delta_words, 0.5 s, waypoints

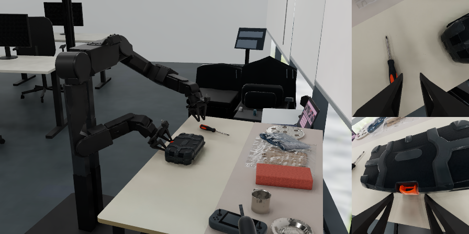R -36 780 1734, 75 66 -7, -32 28 -91, 65. L 135 725 1958, 30 89 -34, -74 -1 -68, 37. Camera 813, 0 34 94, 100 0 0

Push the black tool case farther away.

R right 54 up 2 near 35 tipnear 2 ccw 7 tipright 4 open 1 L right 26 down 15 away 51 tipaway 2 ccw 10 tipleft 2 open 4
